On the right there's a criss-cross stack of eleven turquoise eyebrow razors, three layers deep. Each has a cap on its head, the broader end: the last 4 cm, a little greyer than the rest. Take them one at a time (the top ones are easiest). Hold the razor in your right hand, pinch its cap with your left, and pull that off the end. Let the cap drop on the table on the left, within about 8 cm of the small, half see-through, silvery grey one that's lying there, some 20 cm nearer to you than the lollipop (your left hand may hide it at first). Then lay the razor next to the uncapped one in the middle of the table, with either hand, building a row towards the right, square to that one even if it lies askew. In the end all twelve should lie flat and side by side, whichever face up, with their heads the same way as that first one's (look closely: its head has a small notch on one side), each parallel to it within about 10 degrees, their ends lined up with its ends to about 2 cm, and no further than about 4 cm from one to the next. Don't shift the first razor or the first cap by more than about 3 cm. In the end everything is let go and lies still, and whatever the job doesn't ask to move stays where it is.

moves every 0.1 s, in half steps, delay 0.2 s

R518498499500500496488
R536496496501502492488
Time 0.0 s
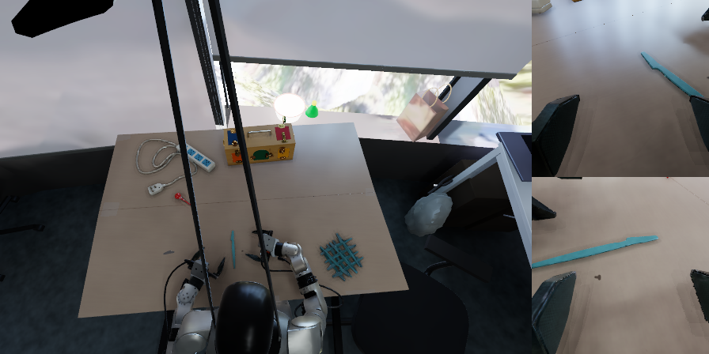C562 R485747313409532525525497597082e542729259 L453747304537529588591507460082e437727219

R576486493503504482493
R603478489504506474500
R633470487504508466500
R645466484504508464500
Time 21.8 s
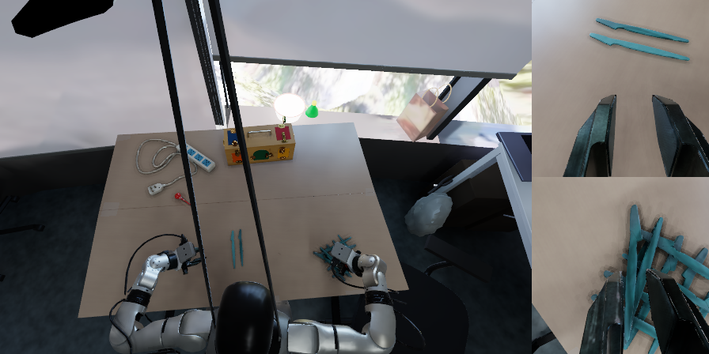C562 R562740297456586525550501586017e572689242 L446739301571561534542502409027e410698242

hold
R496506502501502492500
R492514505505504486500
R483530513508508473500
R476542524514512463500
R477548520512512463500
R483550511508510471500
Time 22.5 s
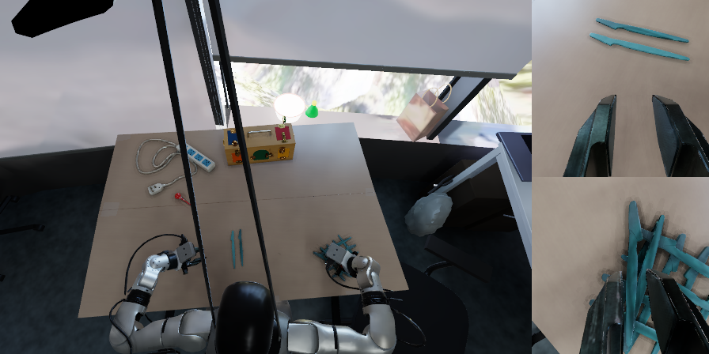C562 R560743298466590529553493585017e572689242 L446739301571561534542502409027e410698242

R494542504503506484500
R498534502501502492500
R502524502
R502518502
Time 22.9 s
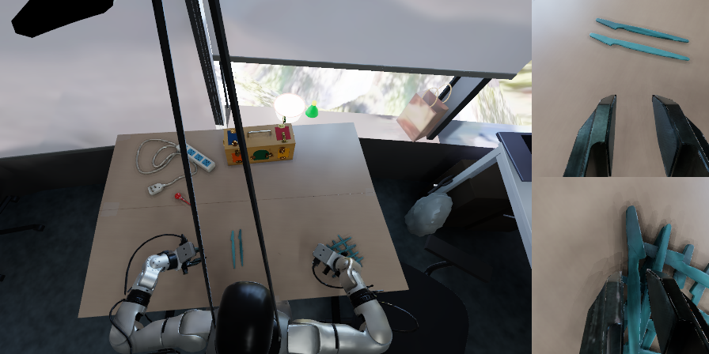C562 R557751300481592534555482581017e572693244 L446739301571561534542502409027e410698242

R500508504
R498504504
R498502504502498500482
R498500504502498500482
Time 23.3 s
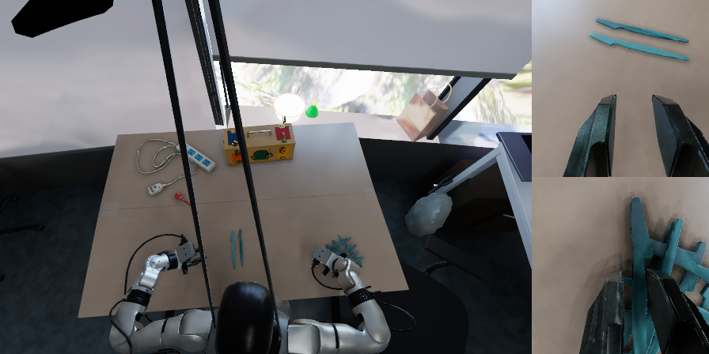C562 R557754300482593533556482581017e572695244 L446739301571561534542502409027e410698242

R498500504502500500492
R496500504502500500492
R496500502500500500492
R498486500 L506500500500502498500
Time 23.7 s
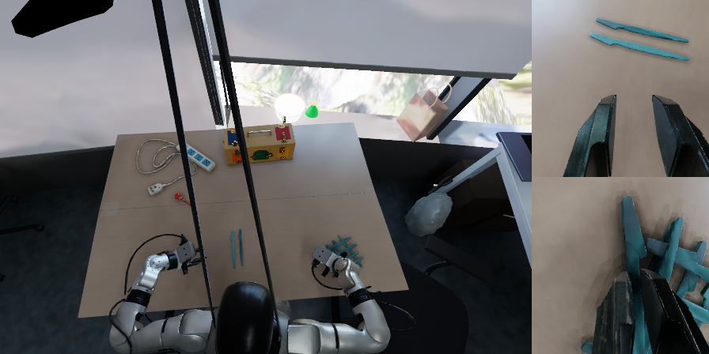C562 R558754300482592534555481581009e572695244 L446739301571561534542502409027e410698242

R498472500 L514500499502504496500
R472450502500492506492 L530500498503510492500
R444438502501484512492 L544500497503514490500
R400448501502470522492 L564500496503520486500
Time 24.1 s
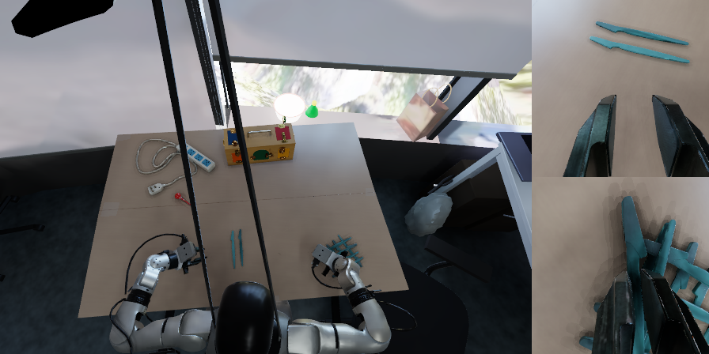C562 R557752300483592534555481581009e572694244 L447738302573560534541502409027e410699243

R370464499500462528492 L576502493503522482500
R351482496496458532492 L590502490502526478500
R351494490490456531492 L597504487502530478500
R355498490488458529492 L595504487500530478500
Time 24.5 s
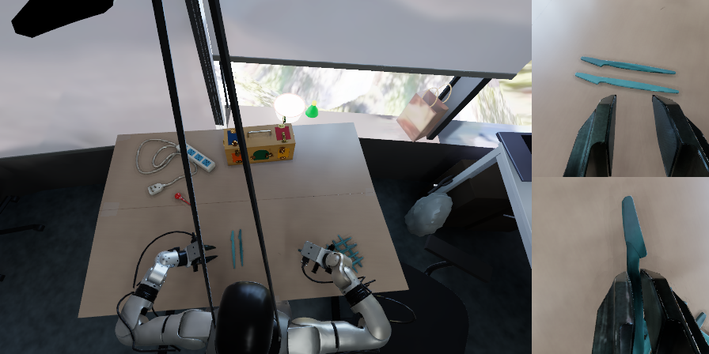C562 R539742302464588532541484590009e571694248 L459736303582550528531503405027e411704247

R361500489488458525492 L587508486499528480500
R377502490485464521492 L571510487497524486500
R393504493485468519492 L557510488497520490500
R427504495489478513492 L539510489498514494500
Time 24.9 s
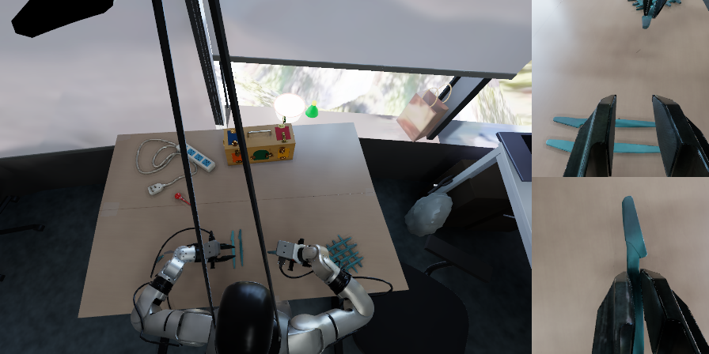C562 R509740302439578513514495599009e565703262 L477735302593535514514503401027e415713254

R450504495493486509492 L528508492498510496500
R476500498496494504492e483514513 L514506495500506498500
R488498499 L508502495
L504502496
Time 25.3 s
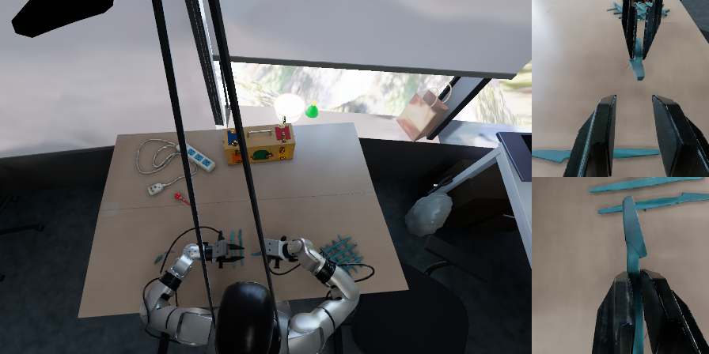C562 R499741301434575503505501600009e559707269 L482736302595531509509501400027e418717257

R498496500 L504502494
R496498498 L504500494
R496498498 L504502496
R496498498 L504500496
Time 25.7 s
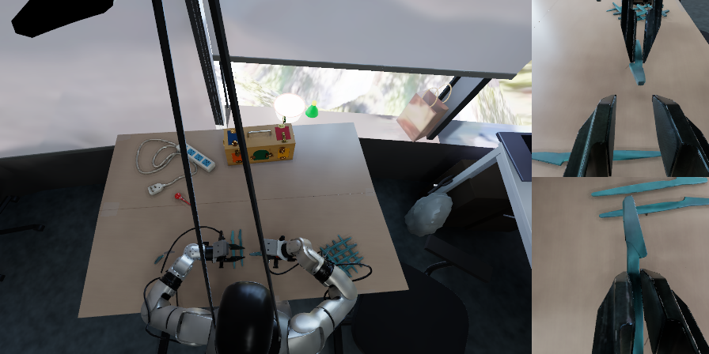C562 R498741301434575502504501600009e558708269 L482736302595531509509502400027e418717257

L504500498
hold
hold
hold
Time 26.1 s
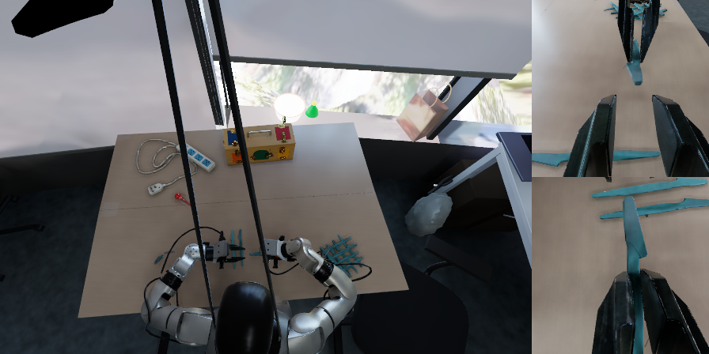C562 R498740301433575502504501600009e558708269 L483736301595531508508501400027e418717257

hold
L510502499500498502500
L520504499500496502500
L532510498502494504500
L538514499502492504500
L534514500500494504500
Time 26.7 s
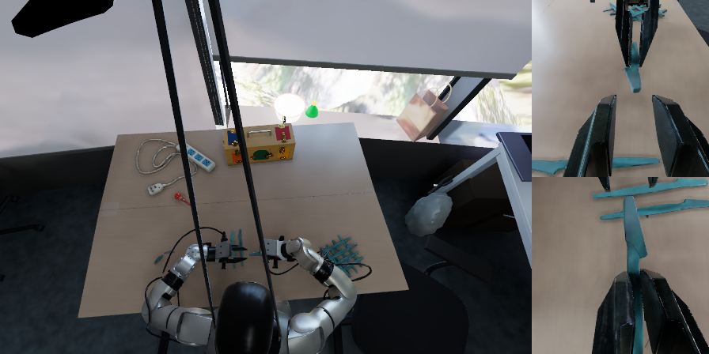C562 R498740301433574502504501600009e558708269 L485736301594532508508502400027e419718258

L526512500
L516512501
L512510501
L508506501500500500473
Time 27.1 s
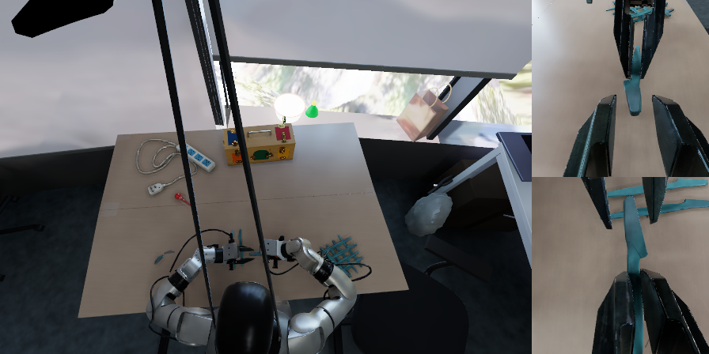C562 R498740301433574502504501600009e558708269 L491738301594533511511503401027e421720259

L502506502500500500473
L500504502498500500487
L500504500498500502490
L500504500498498502490
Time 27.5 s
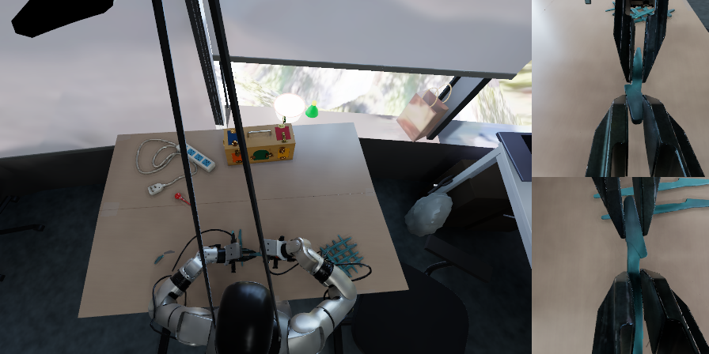C562 R498740301433575501504502600009e558708269 L492739301594532511511503401010e421721260

L500504500498498502490
L492500499
L486498499
L468490498
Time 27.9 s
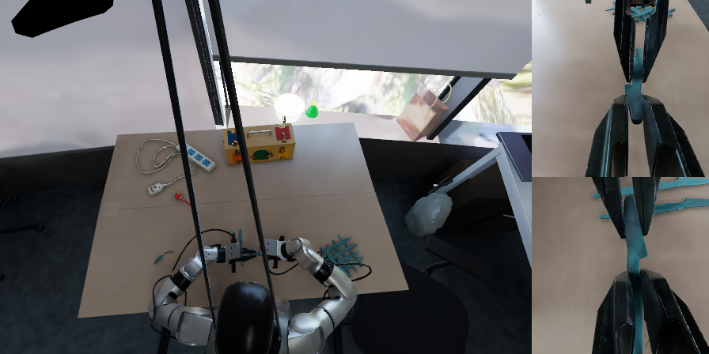C562 R498740301433575501504502600009e558708269 L492739301594533511511503401010e421721260

L450486501
R506502502 L438480502
R504500502 L438478504
R498502506496510498492 L444476506
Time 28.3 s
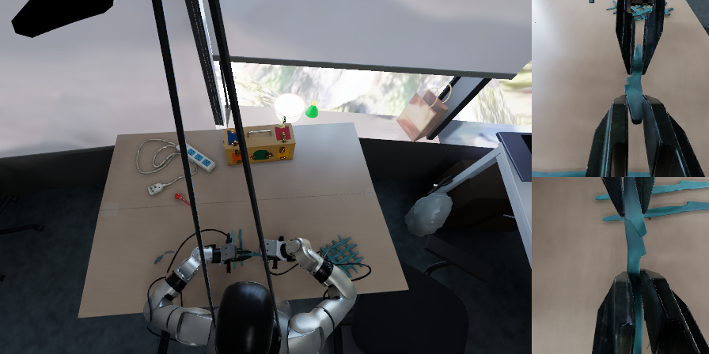C562 R498740301433574501503502600009e558708269 L487737300594533511511503401010e419718258

R493502509492520499492 L452476505
R481506517484546499492 L432482503502490502490
R473508522476566502492 L406490502500482506490
R466512526468586504492 L378498500499466514490
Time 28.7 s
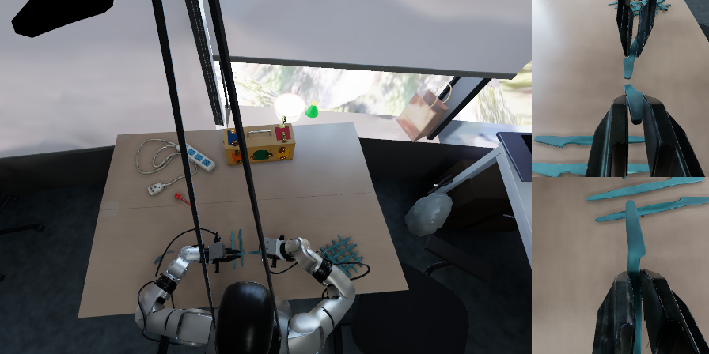C562 R497740302434575505512504599008e556710270 L477735300593535512512501401010e415713253

R472518530462598505492 L362500503501456518490
R474522530461604509492 L354504504500450522490
R476522524459602513492 L352500510502450522490
R453520519457604521492 L348504510498450522490
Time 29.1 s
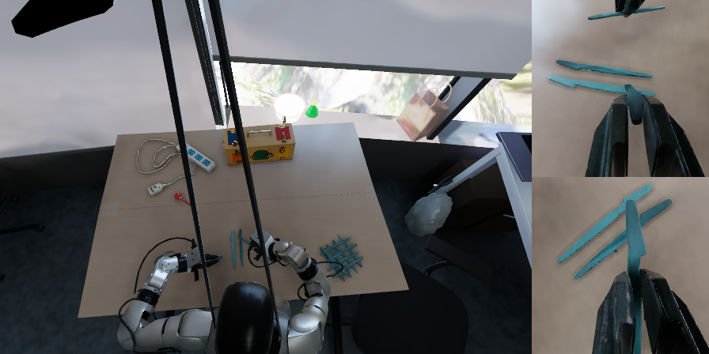C562 R490742310440575528559518579008e541720272 L456739296585545527532497405010e411704242

R458526527455608519492e424534471 L344508509494448522490
R471542516465574510492e456520475 L344514503487448521490
R476552506480540503492 L341518497485446521490
R482548499492514501492 L357524496485452517490
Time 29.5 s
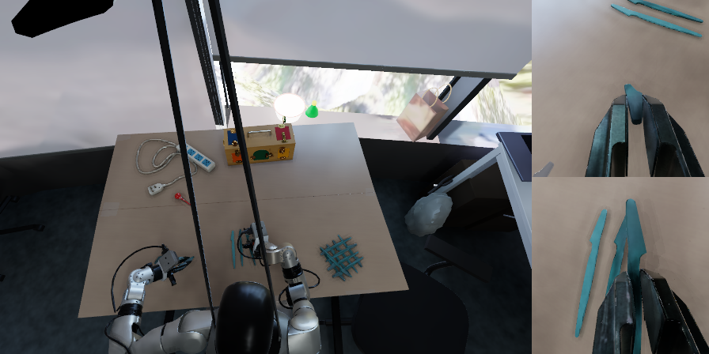C562 R484746315455577544589538525008e528727268 L430742296566558547558499419010e411700234

R482536495 L373530493485458515490
R483518493 L417536492489472509490
R485508491 L453540489490486507490
R487502489500494500514 L479526491494494504490
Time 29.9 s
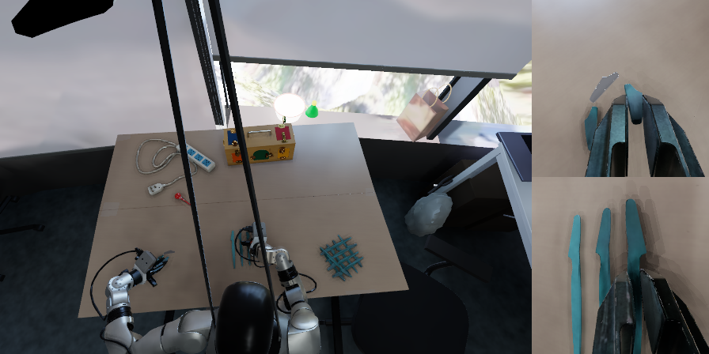C562 R483753317461580545591539510008e526729266 L408746296547567557578499437010e411700235

R487500489500494502510 L487516491494496502490
R485498489500494502507 L489506493
R487496491 L490502495
R492482495 L490500495
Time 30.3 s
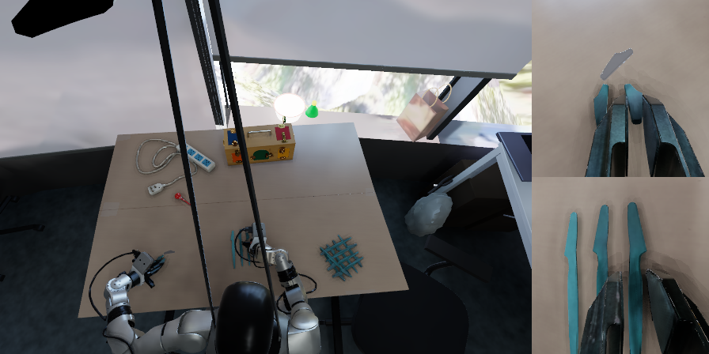C562 R483754317461580545592539510018e526729266 L405750296544569557580499440010e411702236

R496468498 L492500497
R535456514508486497500 L494498498
R572452527514474495500 L496498500
R616462530515460491506 L496498500
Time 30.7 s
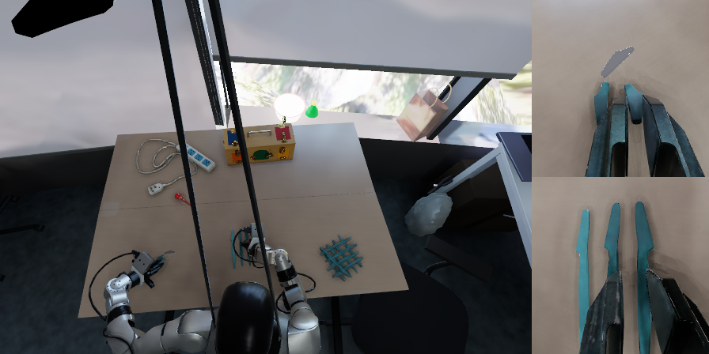C562 R482751316459580544591539513018e527728267 L405751295544570557580498440010e411702236

R634474523511452491506 L498496502
R650484502501452484500
R659488485496456474500
R656488467490462469500e619378476
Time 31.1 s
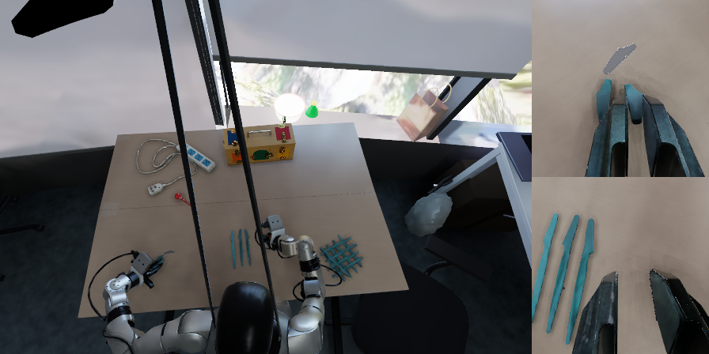C562 R503745321454579541587532538023e543719272 L404751295543570557581498441010e411702236

R650490460488464465500e594374464
R639488454486466467500
R645492450485470463500
R639492450487476461500
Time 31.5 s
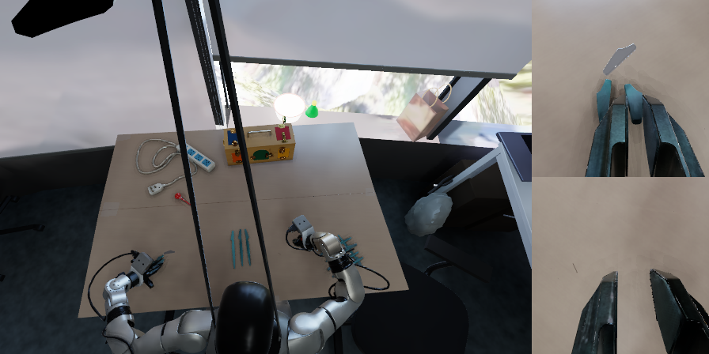C562 R532743315463590525581518556023e562699268 L404751295543570557580499441010e411702236

R629490455491480461500
R598488469496488470500
R573488483498492478500
R540488499503498488500
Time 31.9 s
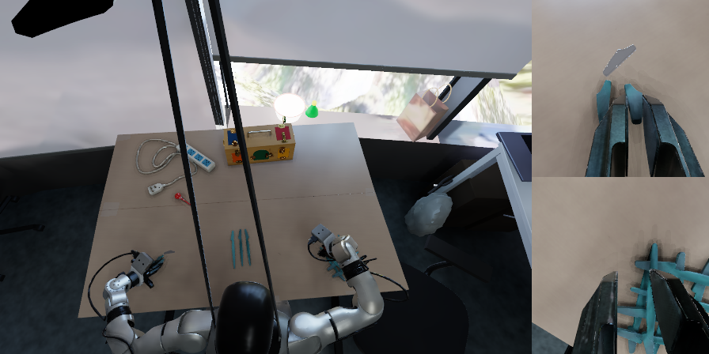C562 R554742305481598511575507566023e568687261 L404750295543570557580499441010e411702236

R525486508505502492500
R517486513508504495500
R515486513508504495500
R515486513508504497500
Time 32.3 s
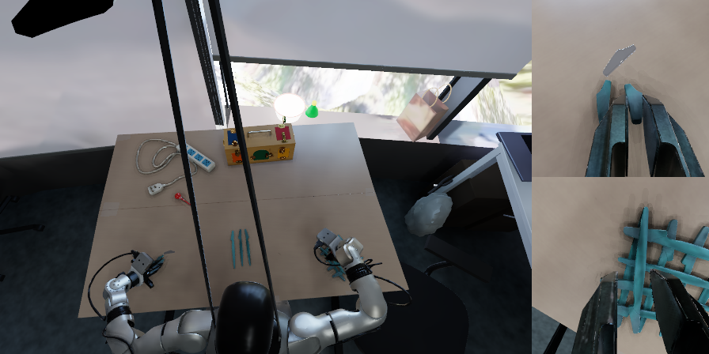C562 R560742302487599508572504569023e569685258 L404750295543570557580498441010e411702236

R517486513506506498500
R513488511506504498500
R509492507
R502496504
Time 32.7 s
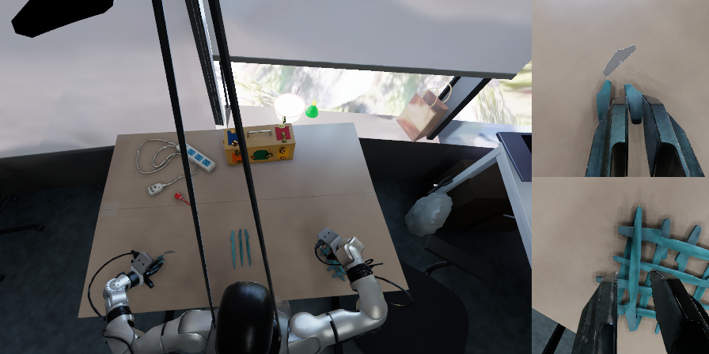C562 R561742303487599510573502569023e569685258 L404750295543570557580498441010e411702236

hold
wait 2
R500516502 L498500500500500500518
R498534502 L498500500500500500518
R498554502500502500500 L498502498500500500514
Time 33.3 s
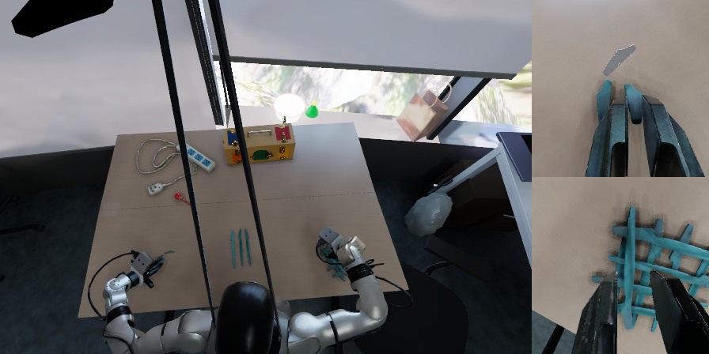C562 R561741303488599511573501568023e569685258 L404750295543570557580499441012e411702236

R496564502
R496554502
R498540502
R498522502
